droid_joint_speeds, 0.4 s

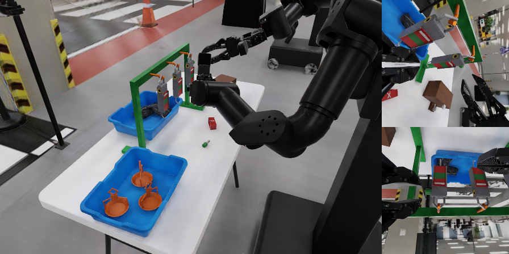R joints -68 -65 95 -142 2 65 -5, 518 -172 301, 89 20 -41, 41 2 91, 30. L joints -25 40 -42 -109 28 26 -20, 498 -3 222, 48 -78 -41, -87 -47 -12, 6. Camera 114 933 721, 32 -76 -57, -92 -39 0

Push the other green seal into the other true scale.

[0.00, 0.00, 0.00, 0.00, 0.00, -0.01, 0.00, 0.71, -0.35, 0.14, -0.30, 0.00, -0.22, 0.36, -0.43, 0.84]
